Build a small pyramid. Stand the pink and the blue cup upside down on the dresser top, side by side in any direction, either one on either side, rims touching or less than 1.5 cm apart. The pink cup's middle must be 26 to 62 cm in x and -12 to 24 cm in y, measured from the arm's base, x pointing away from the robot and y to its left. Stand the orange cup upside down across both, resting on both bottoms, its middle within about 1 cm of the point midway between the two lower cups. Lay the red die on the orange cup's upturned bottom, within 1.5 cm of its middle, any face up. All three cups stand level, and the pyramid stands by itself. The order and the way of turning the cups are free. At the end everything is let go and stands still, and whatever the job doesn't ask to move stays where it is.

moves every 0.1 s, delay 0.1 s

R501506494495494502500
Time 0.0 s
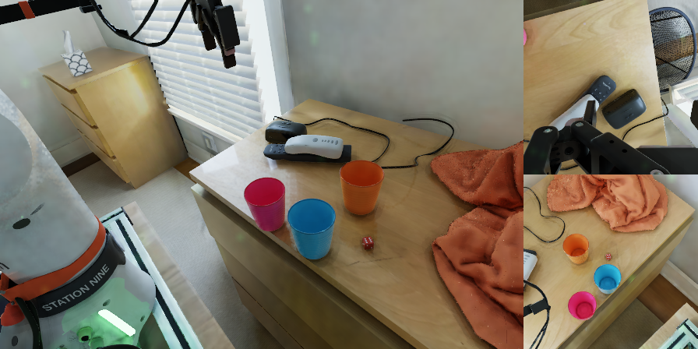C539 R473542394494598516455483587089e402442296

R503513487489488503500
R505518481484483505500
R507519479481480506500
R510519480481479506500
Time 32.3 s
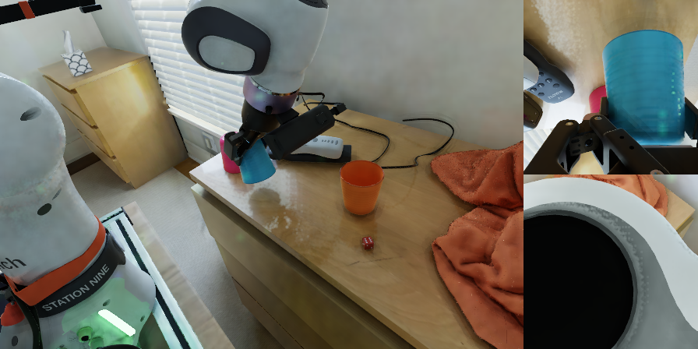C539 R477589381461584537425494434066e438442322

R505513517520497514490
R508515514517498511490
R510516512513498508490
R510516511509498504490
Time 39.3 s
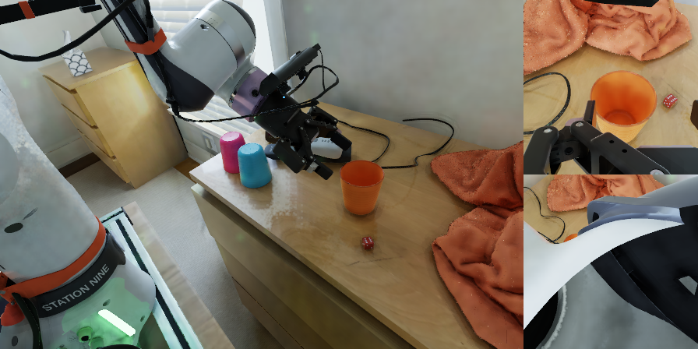C539 R524581352571553453445499416089e442444331

R504506512500497498500
R503506510
R502506507
R502504503
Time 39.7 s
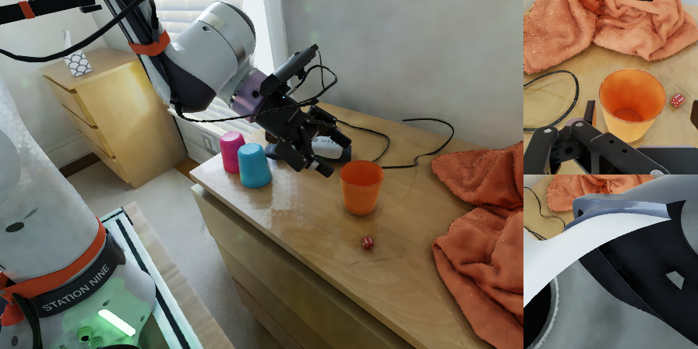C539 R524582355573552455448500415089e444445333

R501501501
R501499499
R500498498
R500498498
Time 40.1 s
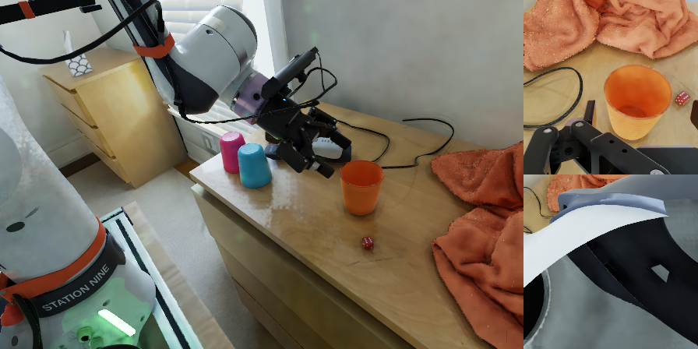C539 R525583355573552455448500415089e445446334

R500498498
R500498498
R500498498
R500498498
R499498498
R499498499
R499498499
R499498499
R498499499
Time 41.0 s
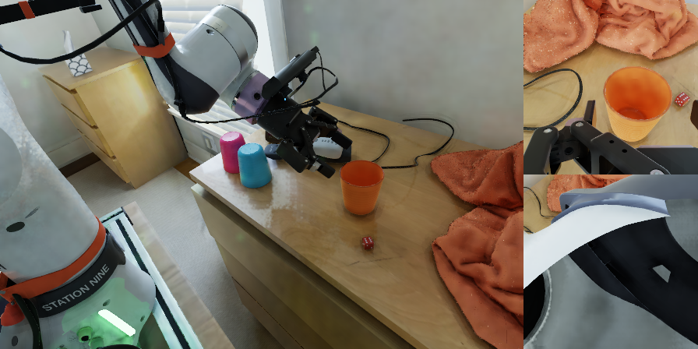C539 R525583355573552455447501415089e445446334

R498500499
hold
hold
hold
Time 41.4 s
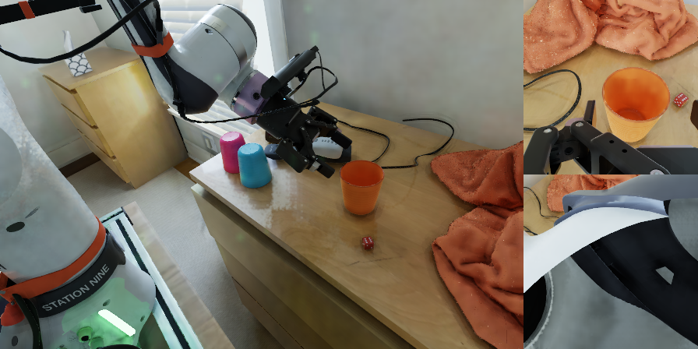C539 R525583355573552455447501415089e444446333

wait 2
R505514498
R511528495
R512532494
R516539491
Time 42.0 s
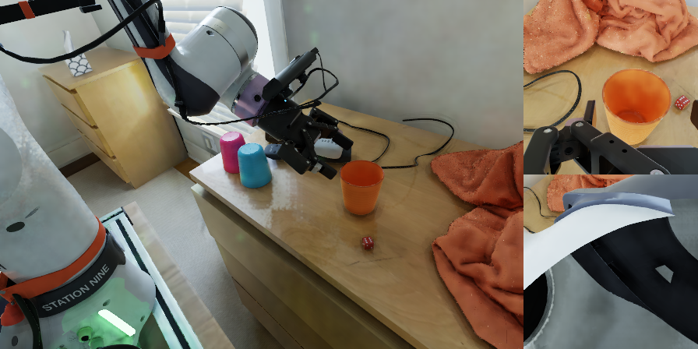C539 R526585353574551456449500414089e446447334

R520542492
R522537493502502501500
R521532494502503501500
R516524497502502501460
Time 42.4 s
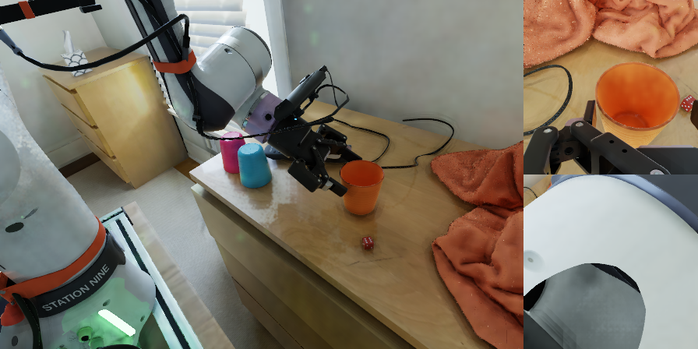C539 R531592350574550455449500414089e452450338

R511518501502502501460
R507514503502502501460
R504512503502502501460
R503502502508503507460
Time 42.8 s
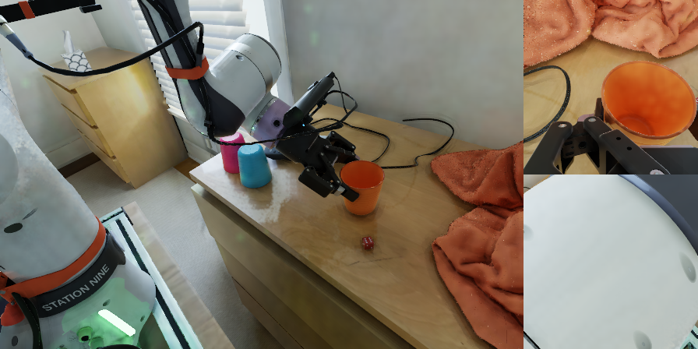C539 R532594349574550455448500414073e455451338

R502492502513505513460
R499487502518507519460
R495483503520507522490
R491482503520506522490
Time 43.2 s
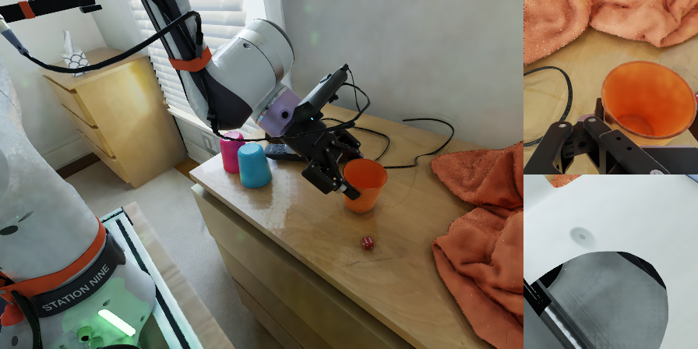C539 R533593350563567460443504418073e452448332

R487483502519506521490
R482489501519506521490
R480494501519506521490
R479498502519505521490
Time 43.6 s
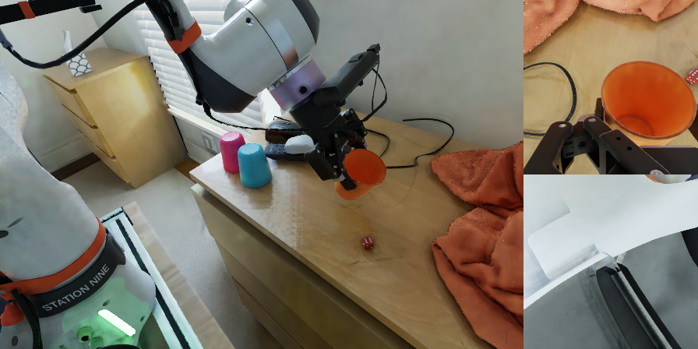C539 R530589352544585472436507423073e447444324

R480501502519505521490
R481504502519505520490
R482506501519505520490
R483508501519504520490
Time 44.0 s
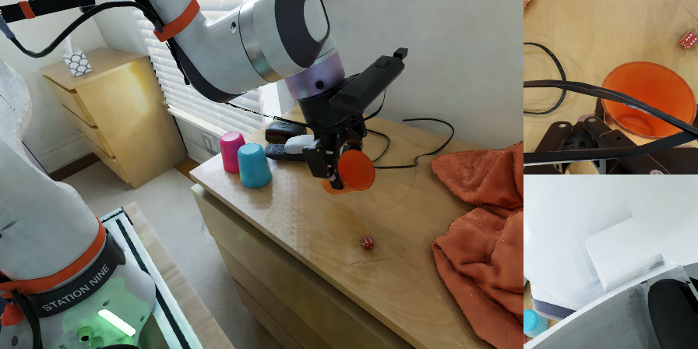C539 R525591352522597487429507430073e446443321

R483510503520504520490
R484513504521504520490
R485517505521504522490
R487521505521504523490
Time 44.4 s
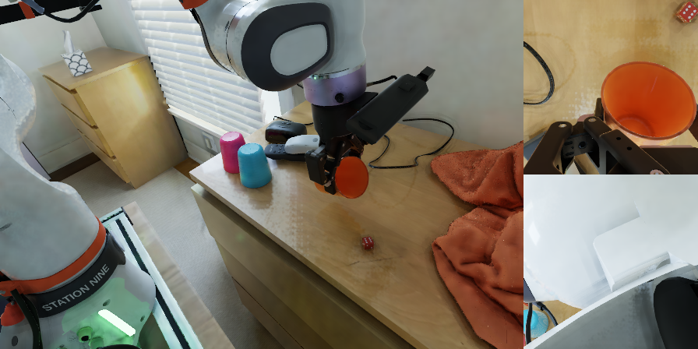C539 R522593352505600505424507436073e447444320

R492522508522503524490
R497522510522503523490
R500522512523504523490
R502517514517502517516
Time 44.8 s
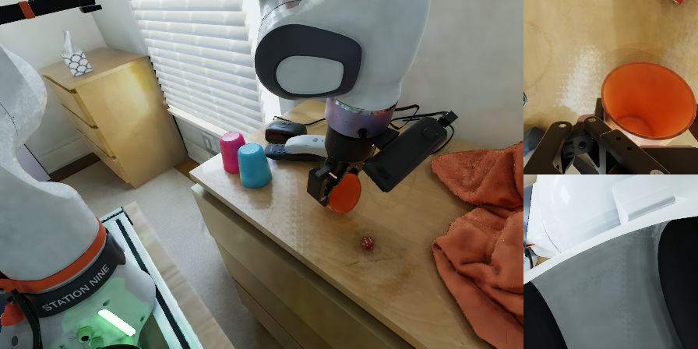C539 R519598350484596523419501441073e454446319

R503512515512501511515
R501508517501499501516
R498504519492499494509
R496502518485499489500
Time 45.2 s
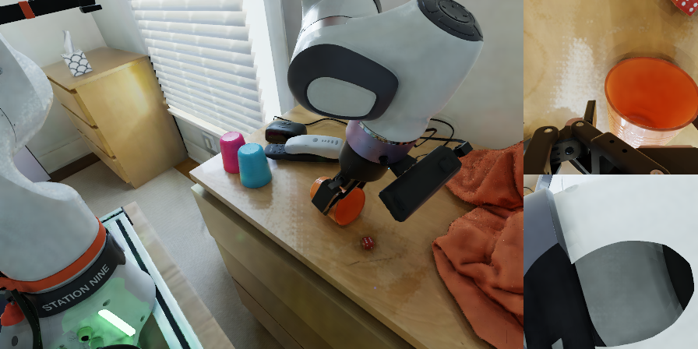C539 R521602350481594527418500442089e460449320

R492502515480500486500
R489500511479500485500
R489498506478501485500
R490498502478501484500
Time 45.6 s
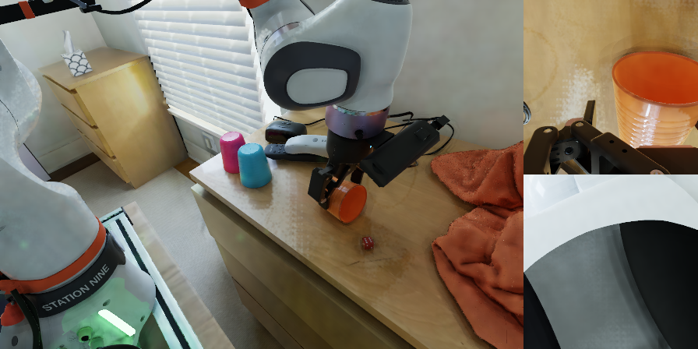C539 R521603354494599508420500441089e457449324

R492498501478502484500
R493500501479502484500
R494500501479503484500
R495501501479503483500
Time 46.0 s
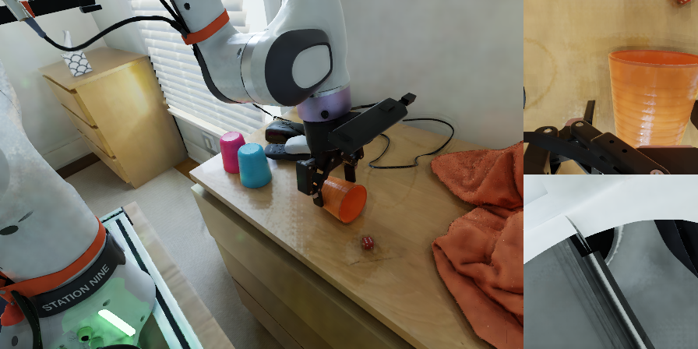C539 R520603355513598482420500440089e452448331

R497503499477503484500
R500504498475503483500
R506504498474503482500
R509504499474502481500
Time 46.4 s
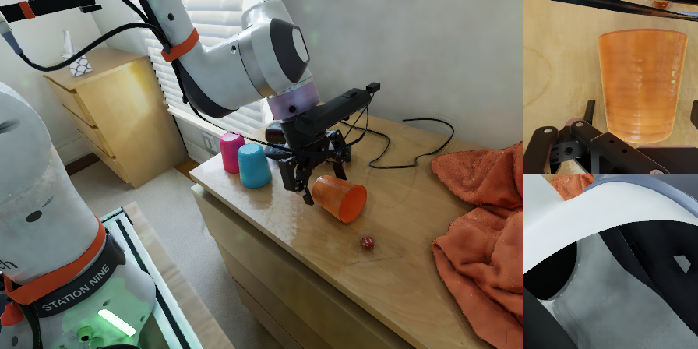C539 R516603355528588462420500441089e449449338

R510505499474502481500
R510504499481502486500
R510504499488501491500
R510502498493501495500
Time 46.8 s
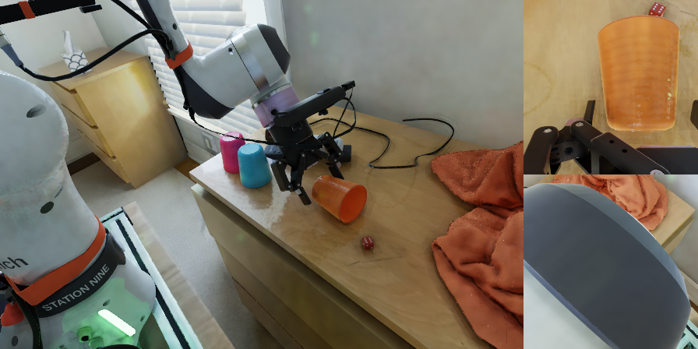C539 R516604356539576447419500441089e448453347

R509500496495501496500
R507498495496501497500
R506498496497501497500
R504499497497501498500
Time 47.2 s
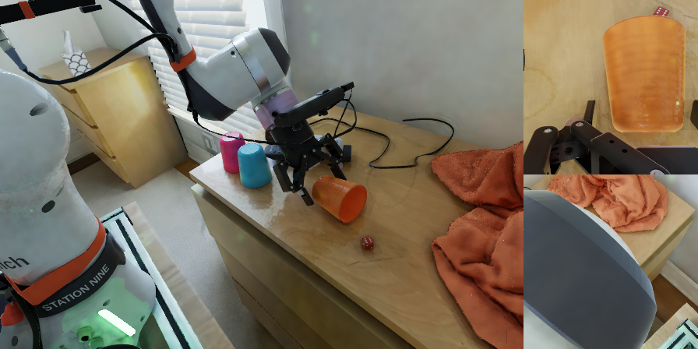C539 R518604355540573445419500441089e448454350

R502500499
hold
R499501501
R498501502
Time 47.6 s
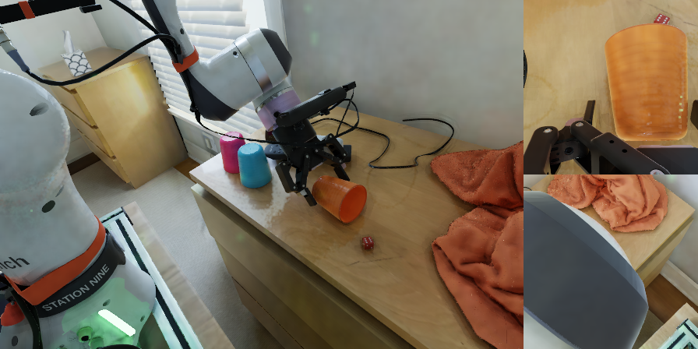C539 R519604354541572444419500442089e448455351

R498500501
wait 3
R500500496
R502501491
R502501491501500500460
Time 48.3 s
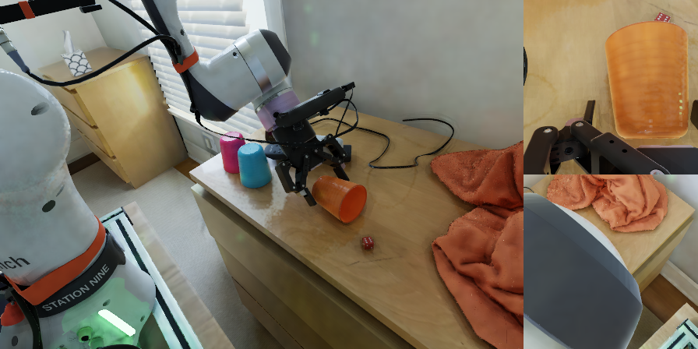C539 R519604355541572443419500442089e448455351

R502500492501500500460
R501501493501500501460
R500501494501500501460
R500501494501500501460
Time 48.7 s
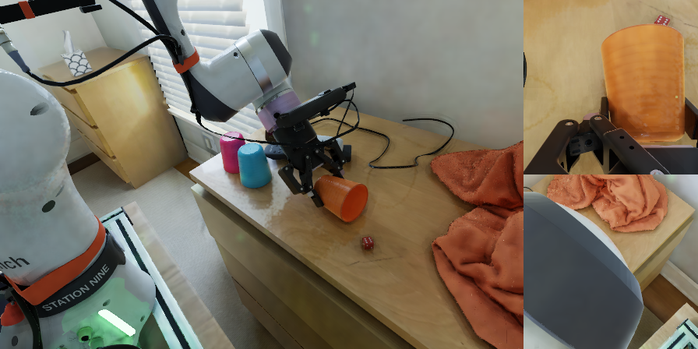C539 R519604354541571443419500442065e448455351

R500501494501500501460
R499489495506499507460
R497476498512497513460
R494464502516495519490
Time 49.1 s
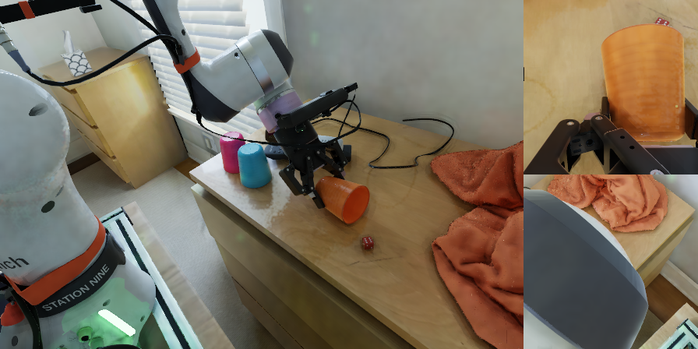C539 R520603353539574445419499441065e448453347

R491454504519494522490
R486449509521494522490
R480449514522493522490
R473454519522492522490
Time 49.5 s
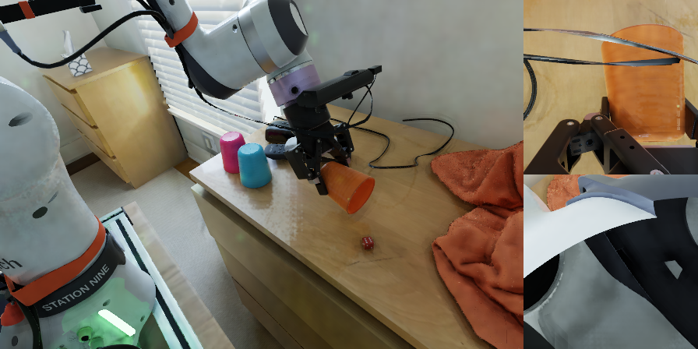C539 R520592353524588458421492439065e444446332

R469459523522491522490
R465465526521491522490
R463469527520491522490
R462474529520491522490
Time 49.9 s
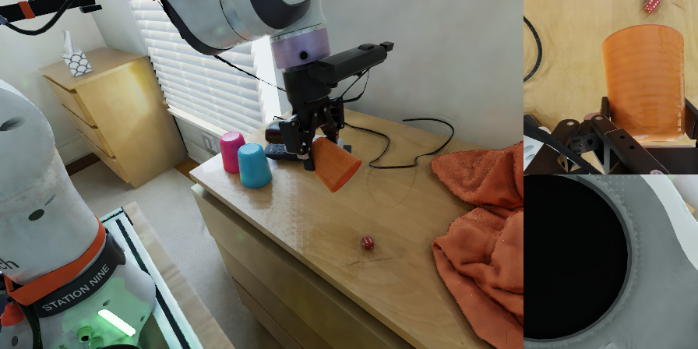C539 R512582359506597478427489433065e438441320

R461478530520491522490
R461481532520491522490
R462482533520492522490
R464482534521492521490
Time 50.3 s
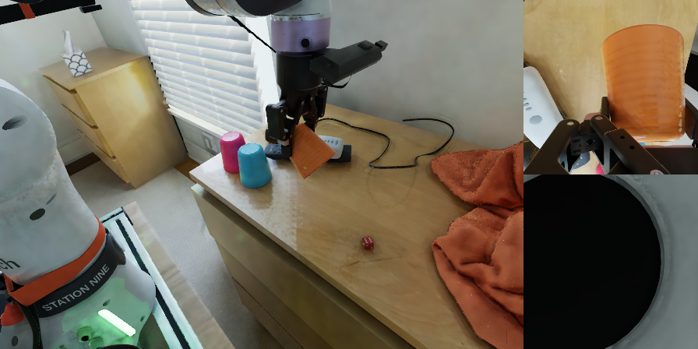C539 R501578366485599495434486426065e435440315

R466481535521492521490
R467481536521492521490
R468480536521492521490
R470481537522492521490
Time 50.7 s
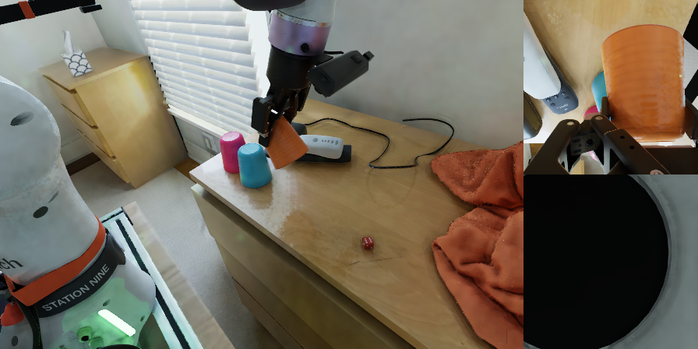C539 R490574373464593511440486421064e435440314

R472483537522492521490
R474485537521492520490
R475487536521492520490
R475489537521492520490
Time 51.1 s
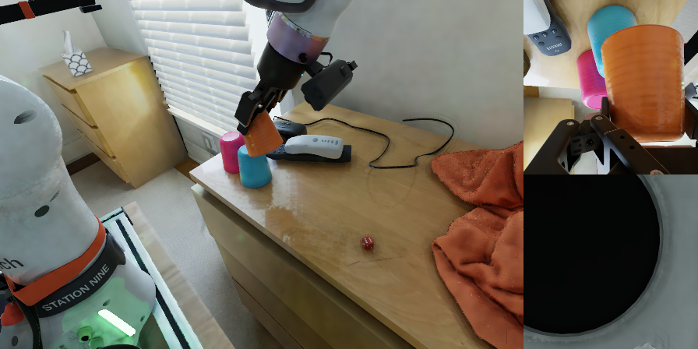C539 R480570381445580524448490415064e437441318

R476490537521492520490
R486494529516494514490
R490499527512496509490
R491501525509497505490
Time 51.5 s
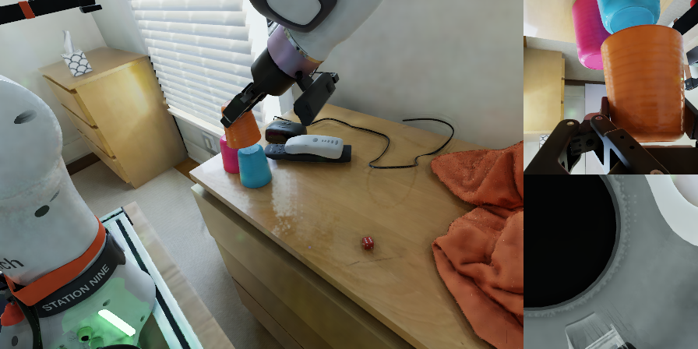C539 R473569387431565531454493412064e441443325

R489500526508498503490
R491499524507498502490
R494501521506499501490
R497504517506499501490
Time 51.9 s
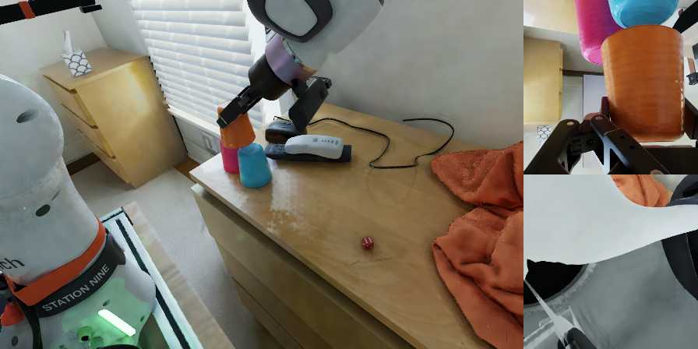C539 R470570390429563532455493411064e443444328

R499506515506499500490
R500508514505499500490
R500509514505499500490
R500509515505500500490
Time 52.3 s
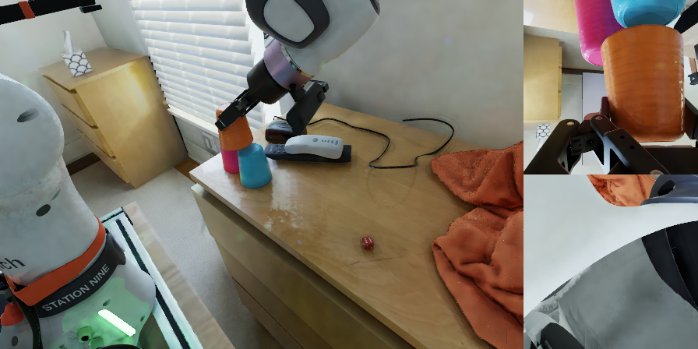C539 R468572391428562532455493411064e444444330

R501508515505500499490
R502506515505500499490
R503503514505499498490
R504502514505500498490
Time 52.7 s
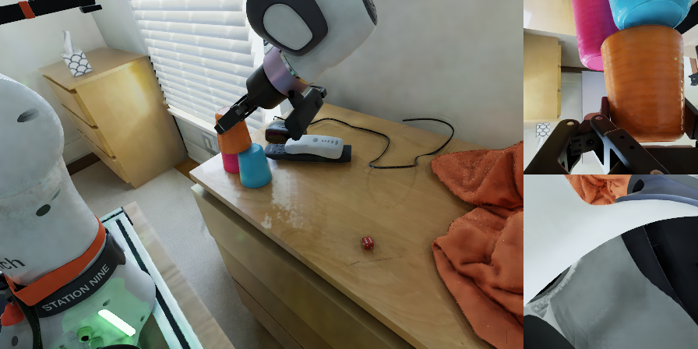C539 R468574391427561532455493411064e444445332

R504502513504500498490
R504502513504500498490
R504502513504500498490
R504502511504499498490
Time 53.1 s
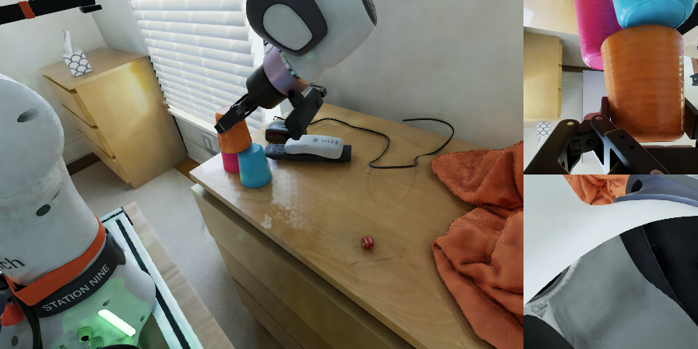C539 R468574392428561533455495411064e444445332

R503501508
R502501504
R501501502
hold
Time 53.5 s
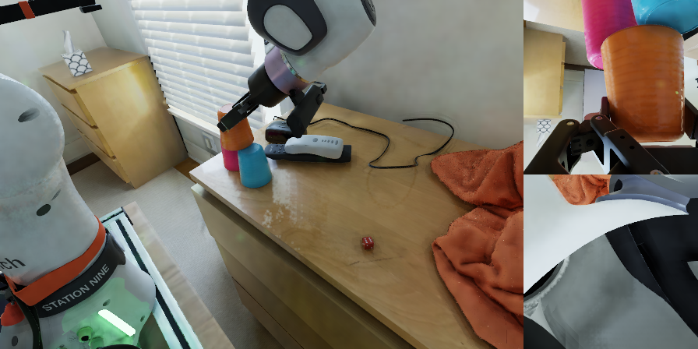C539 R469574394428561534456498410064e445446333

hold
hold
R500501499500500500524
R500501499500500500524
R500500499500500500524
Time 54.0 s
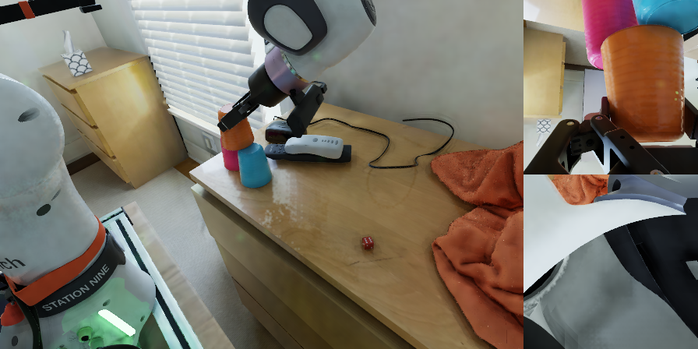C539 R469574394428561534456498410071e445446333

R500499499500501500517
R509486494500501500508
R518474488
R528474477498504499500
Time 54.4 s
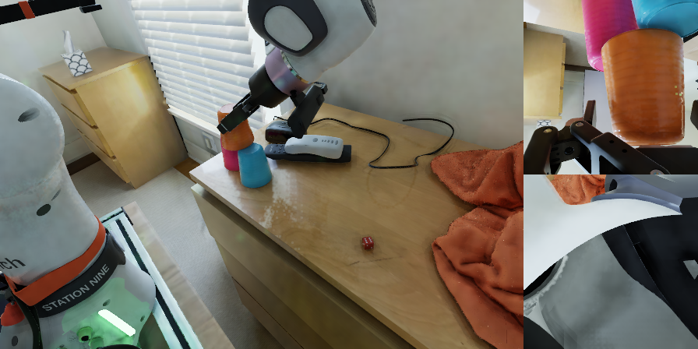C539 R470574395429562534455498411089e445446333

R533475465495507499500
R529479462494508499500
R526487460492511499500
R523494459491513498500
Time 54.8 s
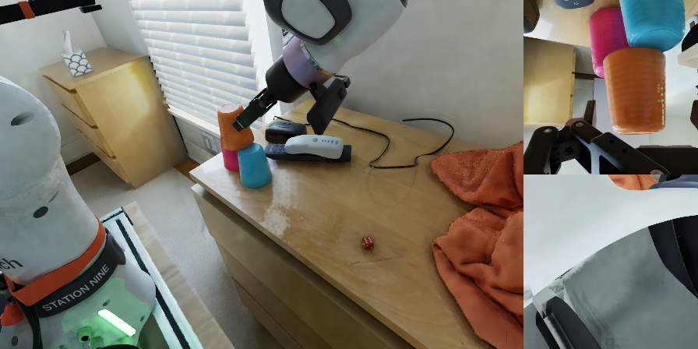C539 R482571387434565538449498414089e445445329

R520500461490513497500
R519505460490514496500
R519507460489515495500
R518506462490515496500
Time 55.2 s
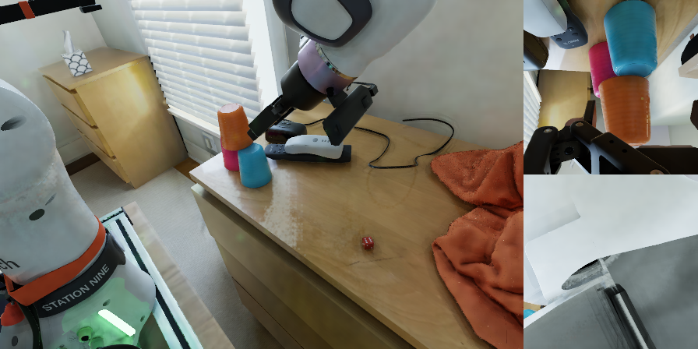C539 R490574377443572540438494422089e445444325

R519506461490516496487
R520507460490516495487
R518506462490515495491
R519507461490516495500
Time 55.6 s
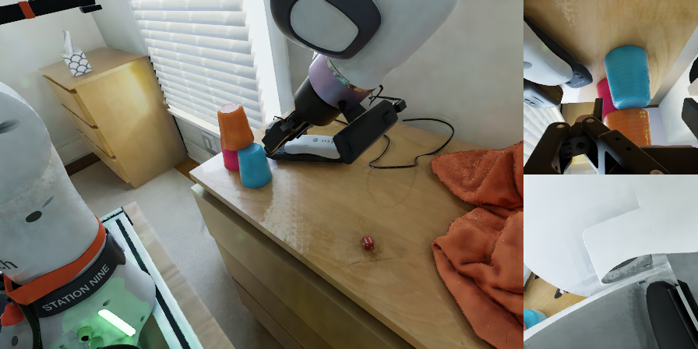C539 R498579367454579541426492433075e445443322

R519507461490516495500
R518506463491515496500
R519507463491516496500
R520508462491516496500
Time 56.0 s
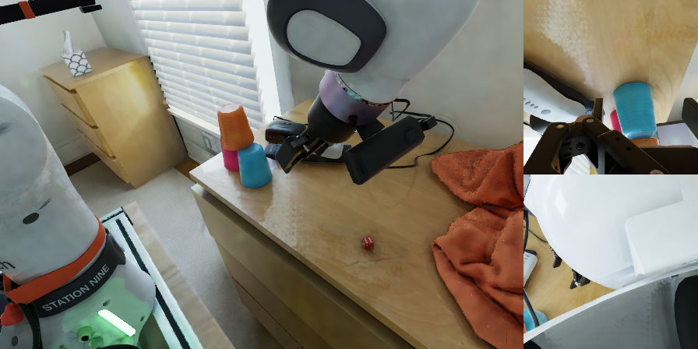C539 R506583357465585540417492445076e445443320

R519508464491515496500
R520510462491516496500
R521512461490516496500
R520512462491515496500
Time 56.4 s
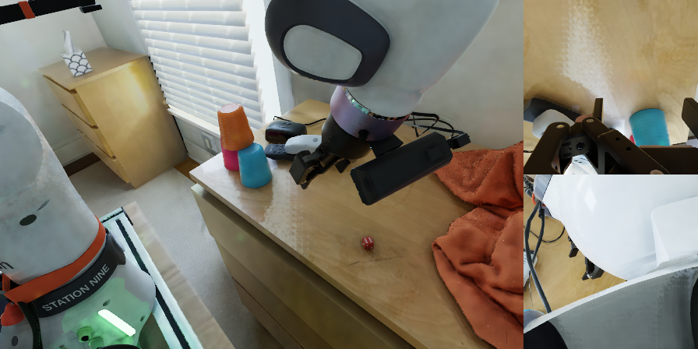C539 R514586347477590538409494459076e446443319

R521515462490516496500
R523516462490517496500
R522516465491517496500
R521520468492517496500
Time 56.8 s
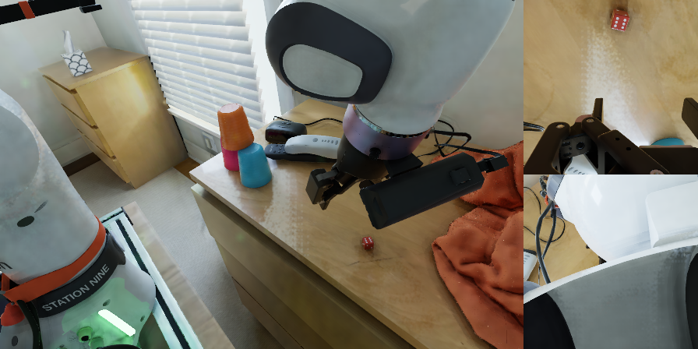C539 R521591337487594531404496472076e448444321

R519523472492516497500
R516523475493514497500
R514521479494512498500
R511519487496508499500
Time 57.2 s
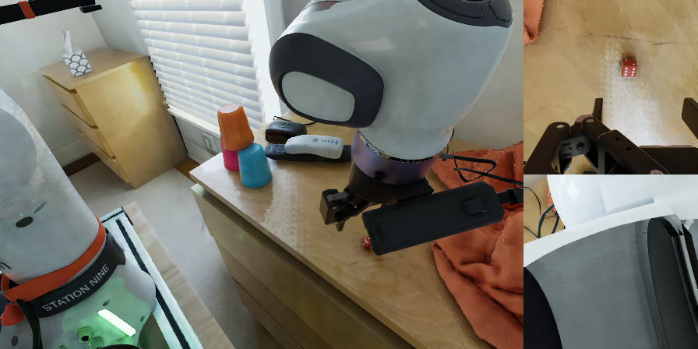C539 R526597329495597526401499486076e453447325

R509517493498505499500
R508515497
R507513498
R506511498
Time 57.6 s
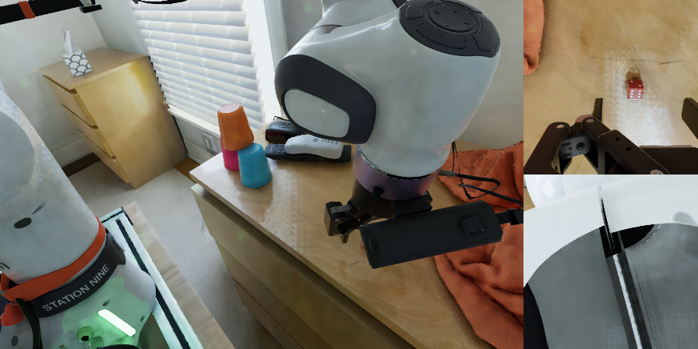C539 R527602328497597524401499490076e457449329

R506510497
R506510498
R505509498
R505506498
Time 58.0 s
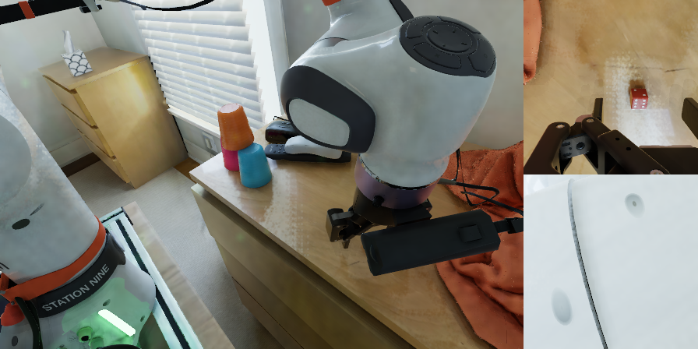C539 R528605328497597524401499490076e459451331

R504503498
R504500499
R504499499
R504498500
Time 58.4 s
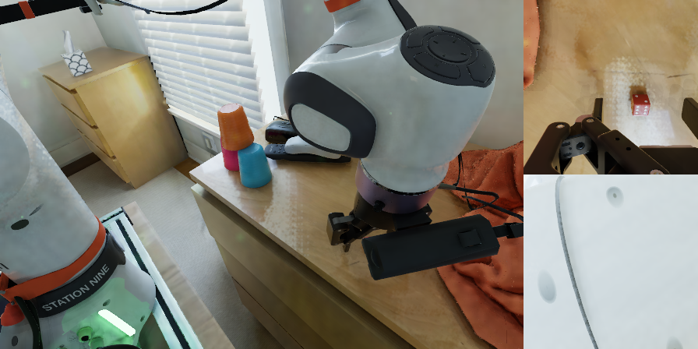C539 R528606328497597523401499490076e461452331

R504498500
R503499500
R502499500
hold
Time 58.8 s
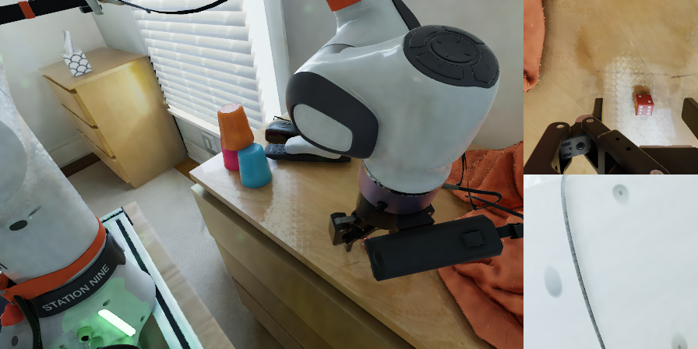C539 R529606327497597524400500490076e461452331

hold
hold
hold
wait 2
R500499500500500500460
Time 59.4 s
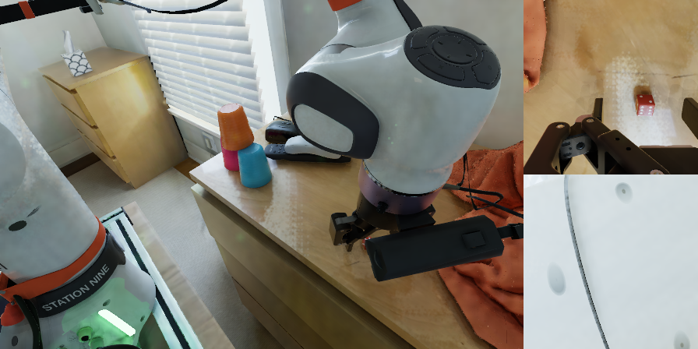C539 R529606328497597524401500490076e461452331

R500499500500500500460
R500499500500500500460
R500499500500500500460
R500499500500500500460
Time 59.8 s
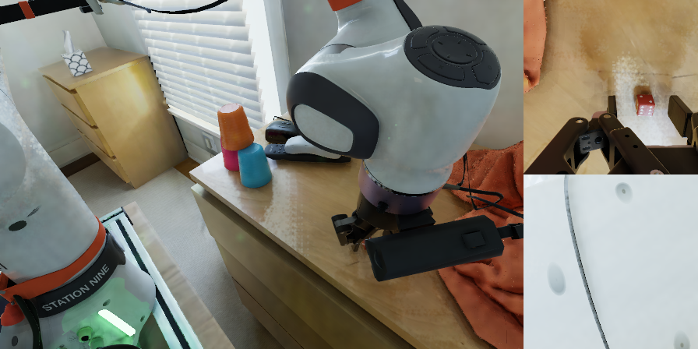C539 R529606328497597524401500490044e461452331

R499499500500500500460
R499499500500500500466
R499499500500500500476
R499499500500500500485
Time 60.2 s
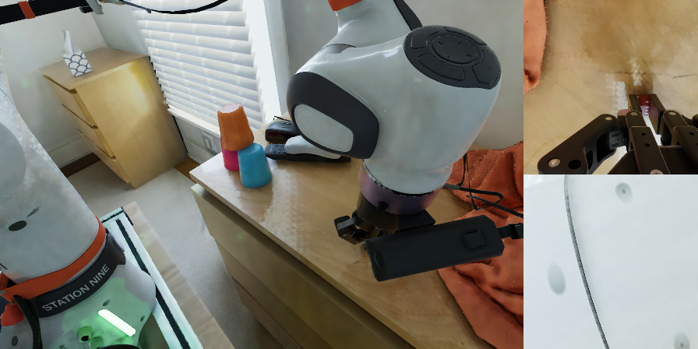C539 R529606328497597524401500490015e461452331

R499499500500500500486
R499481500500496500486
R499463501500491500490
R494444506500488500490
